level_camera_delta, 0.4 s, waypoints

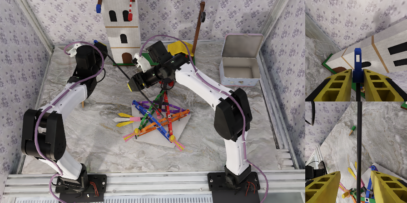R -87 762 503, -74 67 5, 52 52 68, 49. L -235 712 657, 6 28 96, 53 -82 20, 16. Camera 953, -2 87 49, 100 2 0

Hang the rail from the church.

R499510501501501498499 L500501500499500500484
